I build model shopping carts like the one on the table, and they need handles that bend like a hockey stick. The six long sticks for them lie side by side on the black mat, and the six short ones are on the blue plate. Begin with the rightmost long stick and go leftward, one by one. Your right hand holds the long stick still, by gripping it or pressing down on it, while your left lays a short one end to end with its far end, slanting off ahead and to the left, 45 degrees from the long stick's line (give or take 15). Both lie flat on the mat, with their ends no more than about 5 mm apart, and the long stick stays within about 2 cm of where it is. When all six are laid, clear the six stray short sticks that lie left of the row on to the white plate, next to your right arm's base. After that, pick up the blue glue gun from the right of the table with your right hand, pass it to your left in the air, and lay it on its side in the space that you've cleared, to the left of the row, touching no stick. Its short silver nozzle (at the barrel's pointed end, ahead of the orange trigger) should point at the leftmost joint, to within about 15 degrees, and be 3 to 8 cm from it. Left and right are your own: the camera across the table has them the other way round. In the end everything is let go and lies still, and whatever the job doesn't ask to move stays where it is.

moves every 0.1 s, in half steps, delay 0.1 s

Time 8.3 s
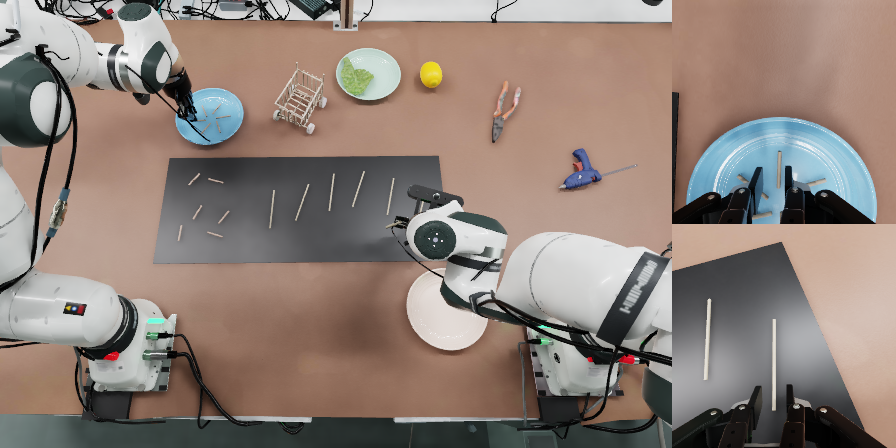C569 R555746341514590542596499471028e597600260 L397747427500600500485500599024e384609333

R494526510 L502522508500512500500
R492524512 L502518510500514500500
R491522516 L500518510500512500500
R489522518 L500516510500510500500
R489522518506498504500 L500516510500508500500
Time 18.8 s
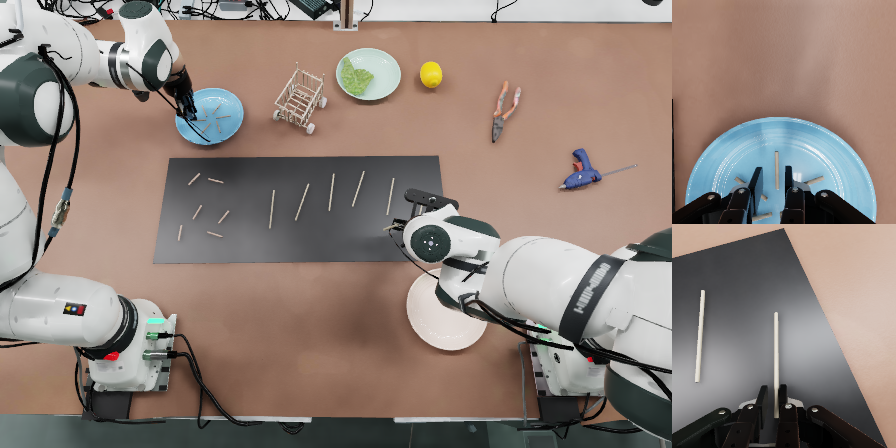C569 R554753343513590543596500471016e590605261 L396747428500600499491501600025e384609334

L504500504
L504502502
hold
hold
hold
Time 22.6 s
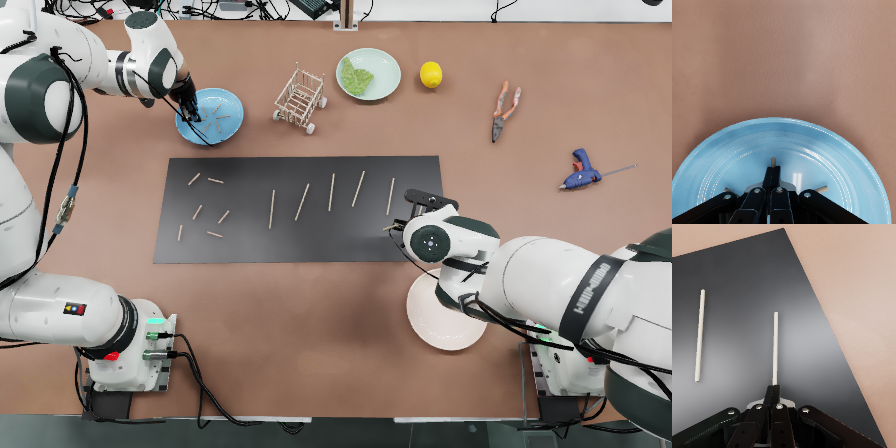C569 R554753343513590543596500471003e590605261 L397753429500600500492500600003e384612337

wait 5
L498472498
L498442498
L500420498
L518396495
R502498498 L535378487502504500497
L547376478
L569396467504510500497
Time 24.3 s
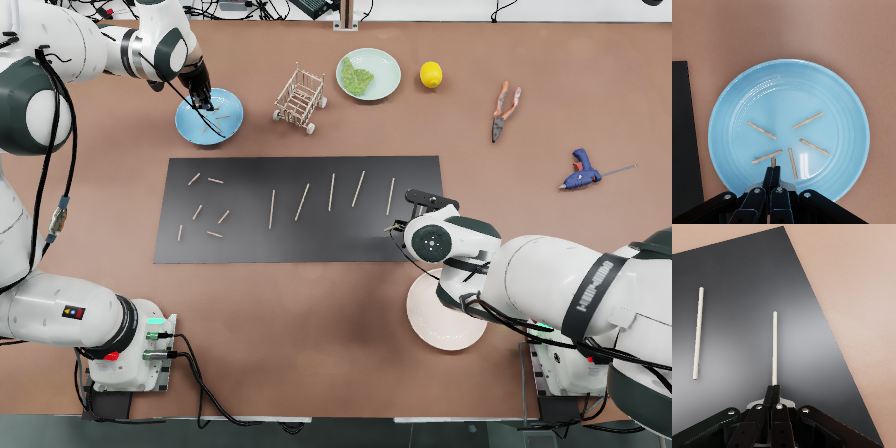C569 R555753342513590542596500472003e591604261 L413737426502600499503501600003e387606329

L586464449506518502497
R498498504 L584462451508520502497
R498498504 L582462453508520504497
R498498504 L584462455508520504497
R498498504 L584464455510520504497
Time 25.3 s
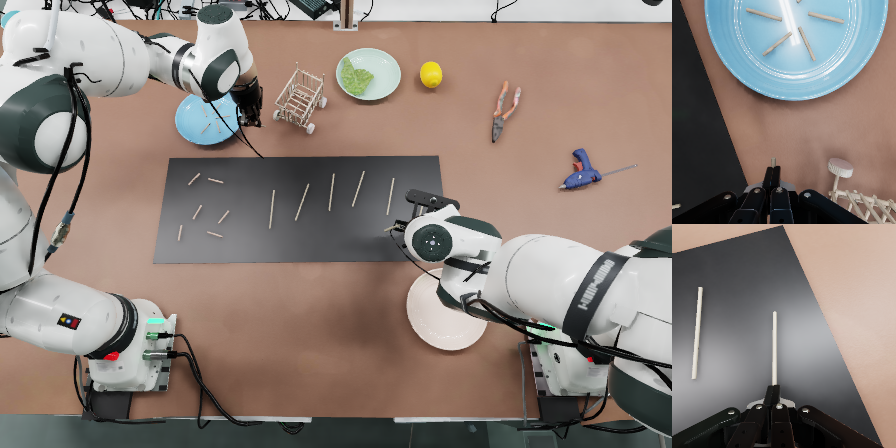C569 R555753342513590541596500472003e591604261 L448737412504600499528500596003e397605326

R496498502 L587468465510520502497
R496498502 L587470469510518502497
L589470470510520502497
L593472474510520502497
L593476476510518502497
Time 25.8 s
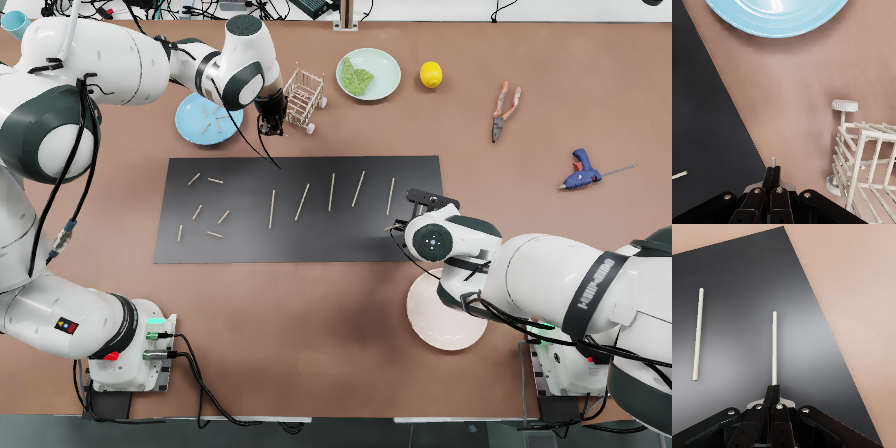C569 R555753343512590542596500472003e591604261 L464735405505600500540498592003e401605324

L595480478510518502497
L597482478510520502497
L597482480510518502497
L599482478508518502497
L601482478508518502497
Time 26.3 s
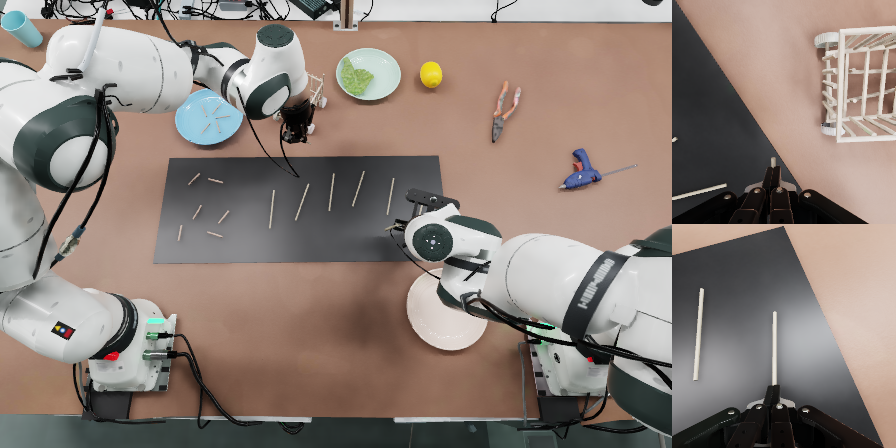C569 R555752343512590542596500472003e591604261 L480735399506600501551496586003e406607323

L597482478508518502497
L597482476508518504497
L597480476508520504497
L597480476508518504497
L599478474506520504497
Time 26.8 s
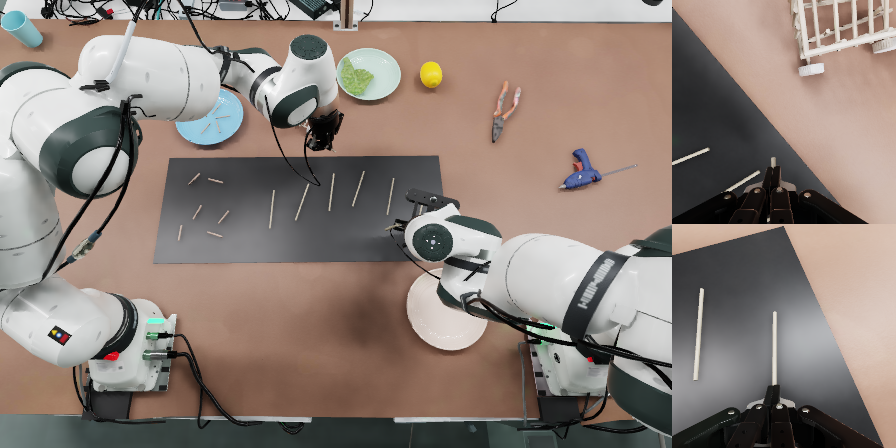C569 R555752343512590542596500472003e591604261 L497735394508600502562493579003e413611324

L599478474506520502497
L597478476508520502497
L599480476508520502497
L601480476508522502497
L601480474508522502497
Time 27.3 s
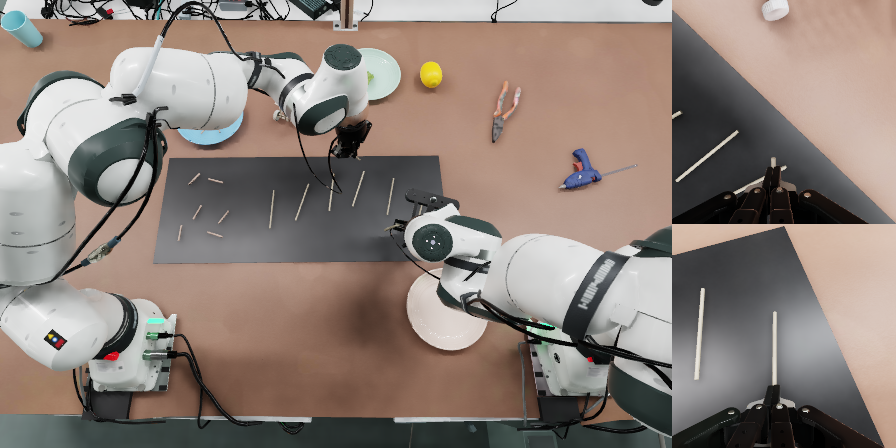C569 R554752343512590542596500472003e591604261 L514735388509600502570492571003e420617324

L603478474508522502497
L603478474508522502497
L601478476508522502497
L603478476508522502497
L605478476508522502497
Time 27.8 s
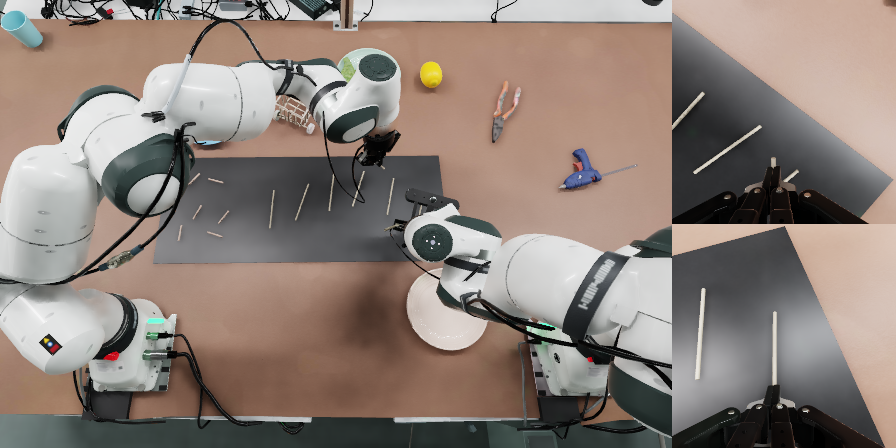C569 R554752343512590542596500472003e591604261 L531736382510600502579491561003e428624324

L605478476508522502497
L607488474510522502497
L607496474510520500497
L605504476510520500497
L587522481508514500497
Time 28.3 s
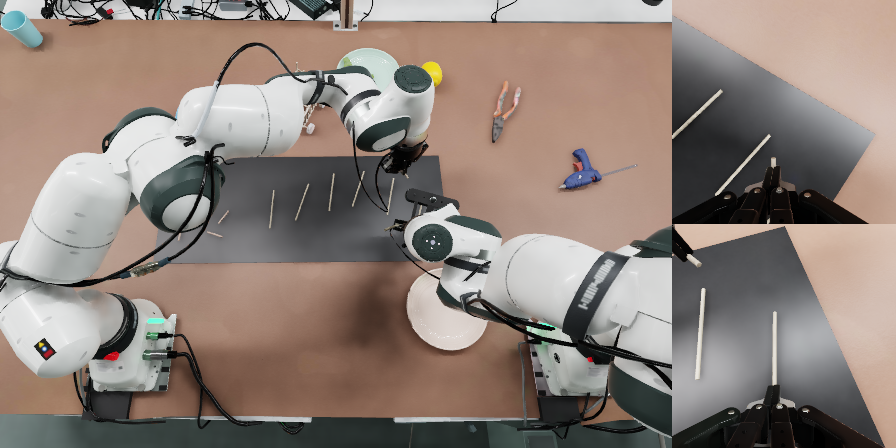C569 R554752343512590542596500472003e591604261 L547737376510599502586490551003e437636322

L568532489508508500497
L552534496508504500497
L540526500508504500497
L532508503508502502497
L528496503510502502497
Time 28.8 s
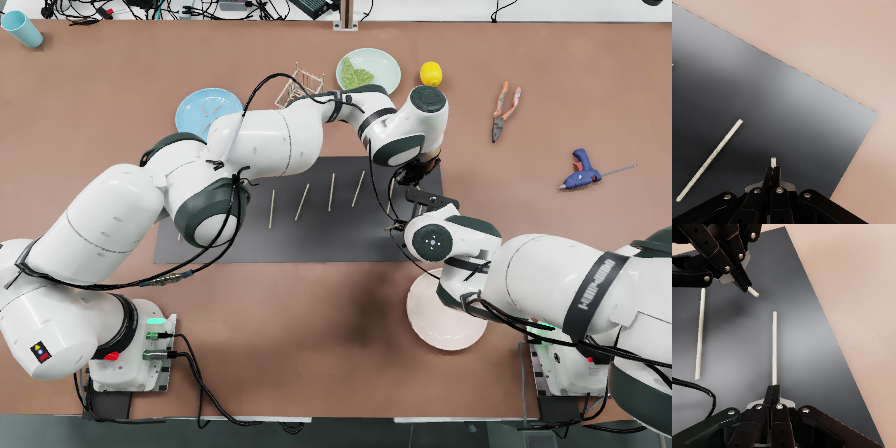C569 R554752343512590542596500472003e591604261 L555748373511599501588490547003e443650321

L524490501510502502497
L520488499510502502497
L518482499510504502497
L516482499510504502497
L518482499510504502497
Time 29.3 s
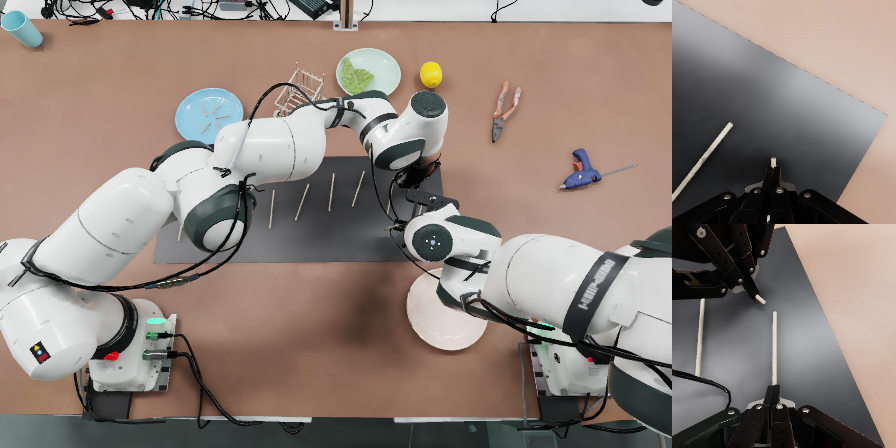C569 R554752343512590542596500472003e591604261 L556753374511599501587490547003e444655321

L518482499510502502497
L518482499510502502497
L518482499510502502497
L518482497510502502497
L516484497510502502497
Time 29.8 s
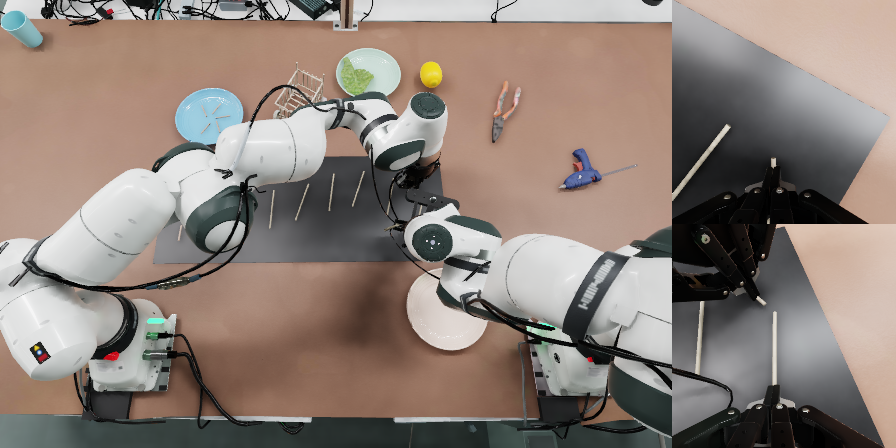C569 R554752343512590542596500472003e591604261 L556754374511599501588490547003e445656321

L516484497510502502497
L516484497510502502497
L516484497510502502497
L516484497510502502497
L514484495510502502497
L512484498506500500497
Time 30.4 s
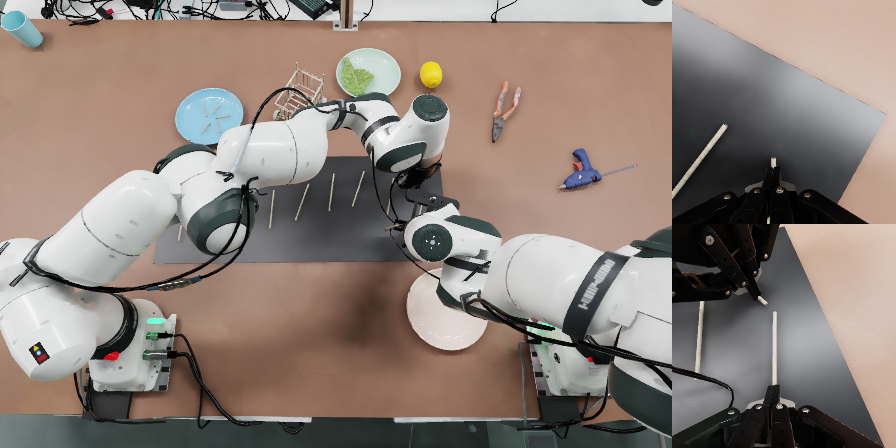C569 R554752343512590542596500472003e591604261 L557754374510599503588490546003e445657321

L506486500
L500488504
L496494506
L494496504
L496496500
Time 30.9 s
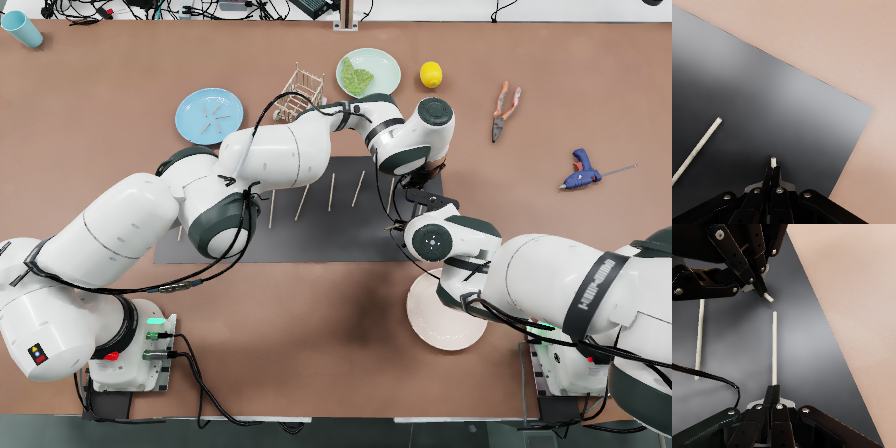C569 R554752343512590542596500472003e591604261 L559752374510599505588488545003e446657319

L496496498
L498496496
L498498496
L498498494
L498498494
L498498494
L498498494
L498498494
L496500496
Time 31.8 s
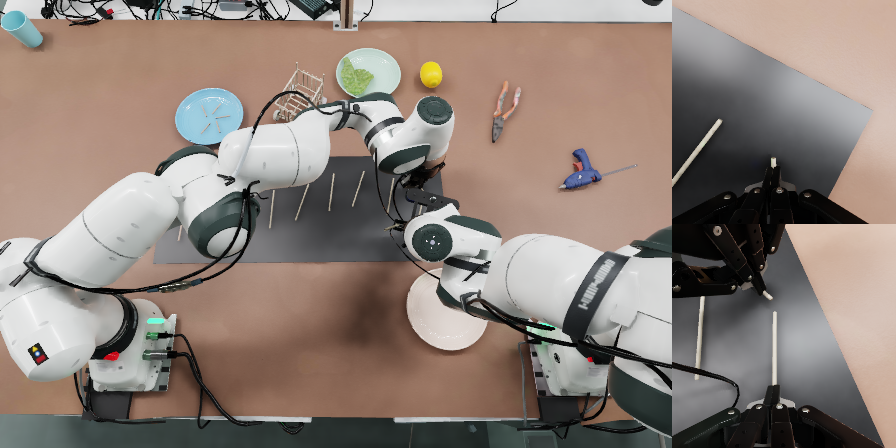C569 R554752343512590542596500472003e591604261 L559752374511599505588488546003e446656320

hold
hold
hold
hold
hold
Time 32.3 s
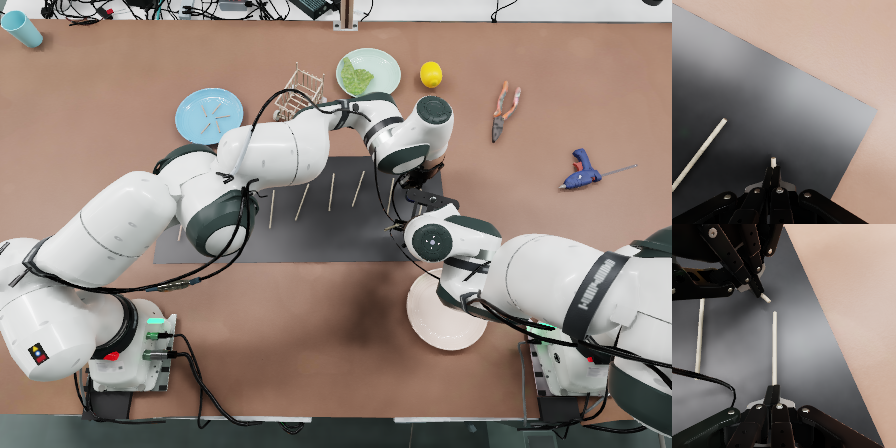C569 R554752343512590542596500472003e591604261 L558752373510599505588489546003e446655320

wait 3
L502504500
L502508498
L502510496500498502497
L502512496
L504510494
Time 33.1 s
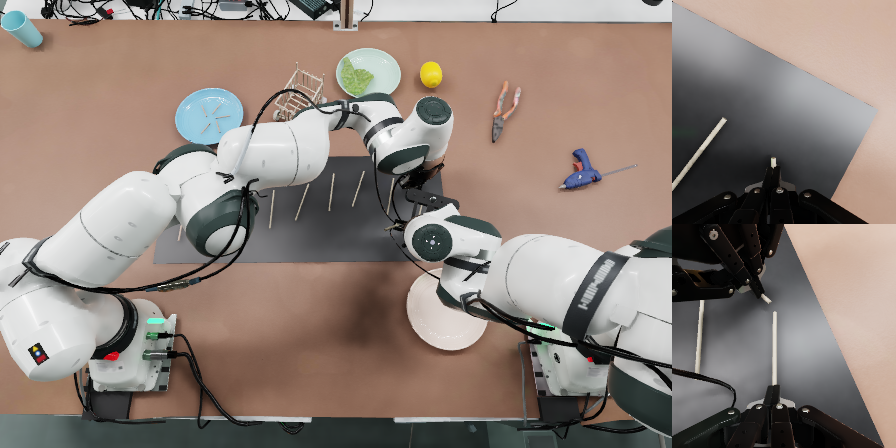C569 R554752343512590542596500472003e591604261 L558752373510599505588489546003e446655320

L504512492
L506512490
L506510490
L506508492
L504508494
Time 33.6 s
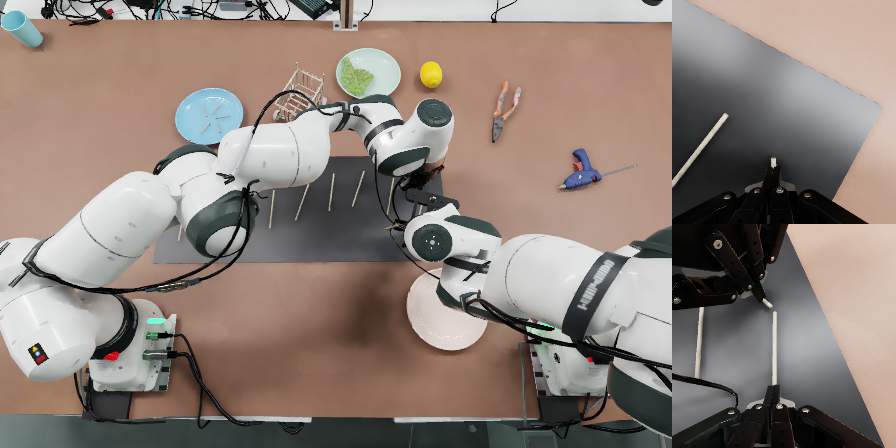C569 R554752343512590542596500472003e591604261 L558753372510599504588489547003e446655320

L504506498
L504506498
L504504500
L504504500
L504504500
L504504502
L502504502
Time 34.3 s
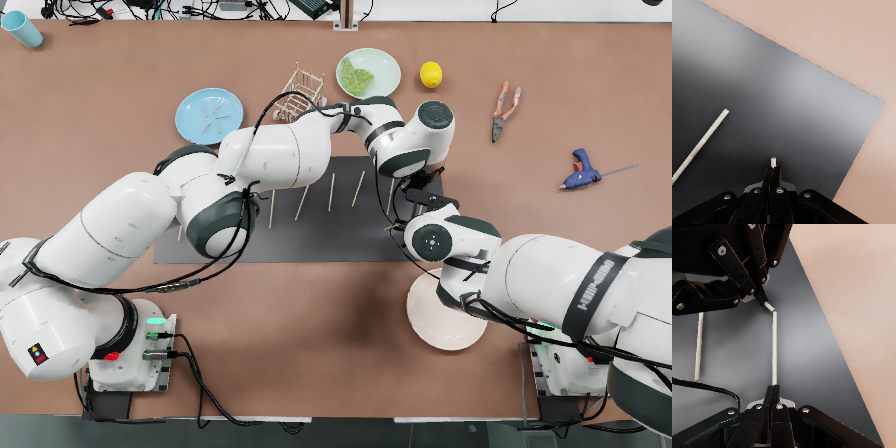C569 R554752343512590542596500472003e591604261 L558753371510599504588490547003e446655319

L502504504
L502504504
L502504504
L502504504
L502502504
L504500504
L504500504
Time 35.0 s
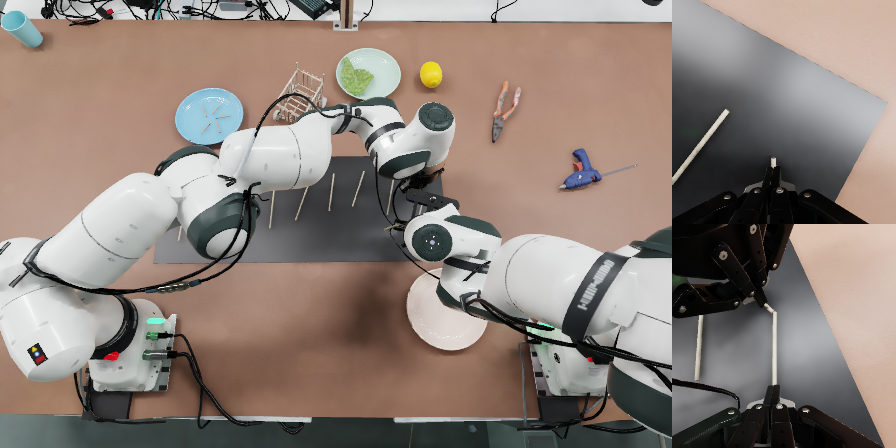C569 R554752343512590542596500472003e591604261 L558754371509599505588490547003e446656319

L504498502
hold
hold
hold
hold
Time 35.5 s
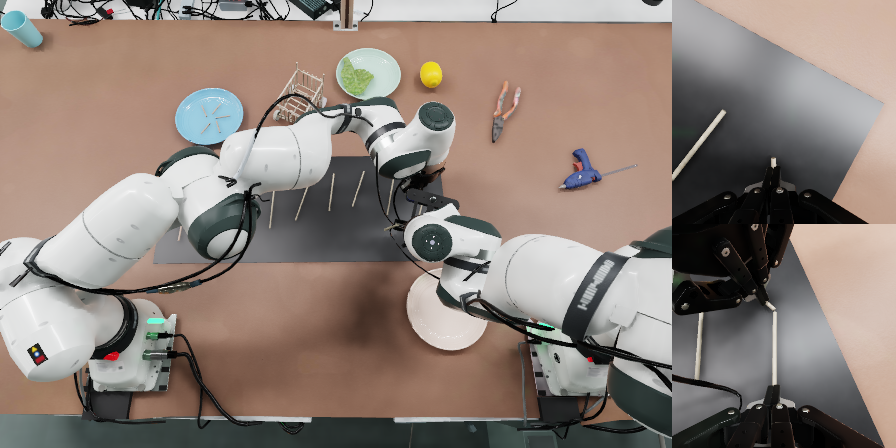C569 R554752343512590542596500472003e591604261 L559753371510599505588489547003e446656319

hold
hold
L498500500500500500514
L498500500500500500512
L498500500500500500512
hold
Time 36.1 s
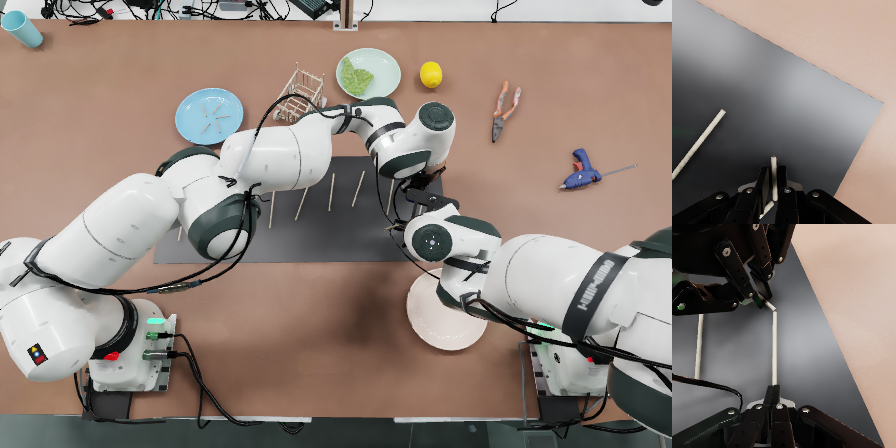C569 R554752343512590542596500472003e591604261 L559753371510599505588489547015e446656319

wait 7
L500474498
L498448498
L494420500
L490398498
L466398499
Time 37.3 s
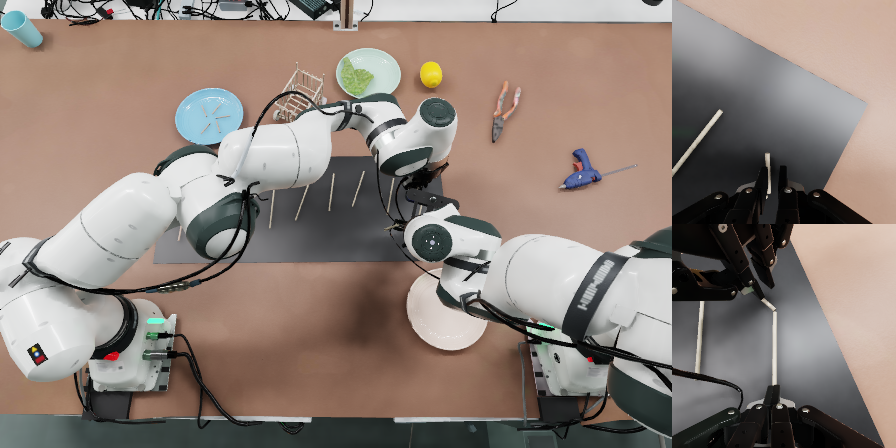C569 R554752343512590542596500472003e591604261 L560748373511599507588487546015e446654319

L444404500494504506500
L416430505494510508500
L398450508492516508500
L388472506492522506500
L386484507492524504500
